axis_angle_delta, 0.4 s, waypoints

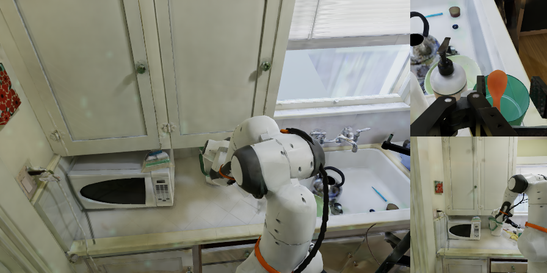R 301 -360 235, -56 -67 -49, -75 66 -4, 46. Camera -132 365 1077, 62 -49 -61, -62 -78 0

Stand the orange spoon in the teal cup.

position: 0.2 0.9 0.1; rotation: 0.52 0.58 -0.63 2.3; gripper: 4.6
